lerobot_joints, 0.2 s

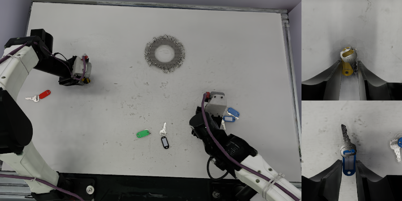R joints 40 78 39 -23 25 37, 250 -166 54, 61 -5 -79, -7 -100 1, 21. L joints 8 127 95 -66 39 99, 400 287 35, -2 -62 -78, -100 -1 3, 27. Camera 158 17 767, 22 0 -97, 4 -100 1
{"right_j1.pos": 39.8, "right_j2.pos": 77.7, "right_j3.pos": 38.8, "right_j4.pos": -23.3, "right_j5.pos": 25.1, "right_j6.pos": 37.3, "right_grip.pos": 23, "left_j1.pos": 7.9, "left_j2.pos": 126.5, "left_j3.pos": 94.6, "left_j4.pos": -66.4, "left_j5.pos": 38.7, "left_j6.pos": 99.2, "left_grip.pos": 30}

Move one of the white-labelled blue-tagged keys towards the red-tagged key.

{"right_j1.pos": 47.6, "right_j2.pos": 80.1, "right_j3.pos": 44.7, "right_j4.pos": -25.9, "right_j5.pos": 26.4, "right_j6.pos": 38.4, "right_grip.pos": 0, "left_j1.pos": 8.0, "left_j2.pos": 123.7, "left_j3.pos": 96.2, "left_j4.pos": -70.2, "left_j5.pos": 37.8, "left_j6.pos": 99.9, "left_grip.pos": 0}
